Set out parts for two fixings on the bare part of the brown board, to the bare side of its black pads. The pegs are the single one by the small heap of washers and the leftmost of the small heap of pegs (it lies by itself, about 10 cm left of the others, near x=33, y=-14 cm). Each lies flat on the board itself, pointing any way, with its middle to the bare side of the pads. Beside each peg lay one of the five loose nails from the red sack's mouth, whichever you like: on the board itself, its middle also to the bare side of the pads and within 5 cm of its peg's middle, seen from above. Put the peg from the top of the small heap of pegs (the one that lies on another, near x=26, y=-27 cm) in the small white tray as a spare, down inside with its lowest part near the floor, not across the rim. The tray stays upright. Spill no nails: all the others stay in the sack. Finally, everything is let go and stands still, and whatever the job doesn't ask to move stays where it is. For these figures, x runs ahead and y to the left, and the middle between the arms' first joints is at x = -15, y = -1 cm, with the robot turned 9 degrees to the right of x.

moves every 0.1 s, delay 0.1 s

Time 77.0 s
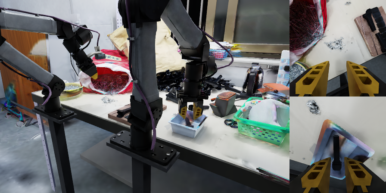C520 R542575402499600499600501492027 L442553464543587524550499414035

R482435481496499505514
R488444484499500502517
R494454489501501499510
R495471491501501500506
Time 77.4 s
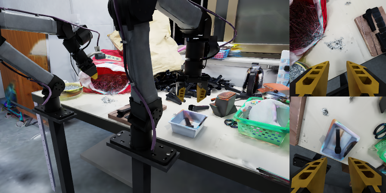C520 R541559401500600499600500493045 L442553464543587524550499414035

R495481493
R495488494
R496489496
R497489497
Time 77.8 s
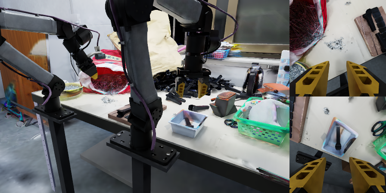C520 R541555399499600499600500492050 L442553464543587524550499414035

R498489497
R498490498
R499493499
R499496500
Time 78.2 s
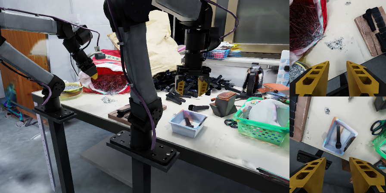C520 R540553399500600500600500492050 L442553464543587524550499414035

hold
hold
hold
hold
